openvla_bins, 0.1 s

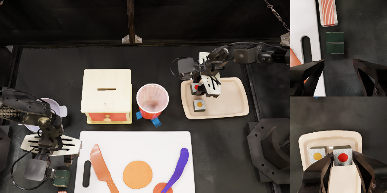R 175 -28 936, -29 44 85, -9 -90 43, 36. L -250 193 797, -6 72 69, -100 -10 1, 49. Camera 866, 2 -44 -90

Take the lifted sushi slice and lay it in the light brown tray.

128 130 132 128 128 128 95 127 134 134 128 128 128 223
